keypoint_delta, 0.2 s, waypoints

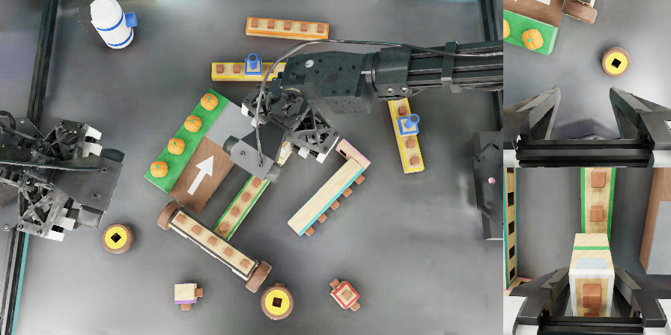R 29 717 229, -4 99 -9, -82 2 57, 31. L -256 619 121, 20 98 -6, -26 0 -97, 50. Camera 774, -4 97 25, 100 4 0

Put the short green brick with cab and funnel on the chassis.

R499494502471501518522499483 L500500500499500495501500504
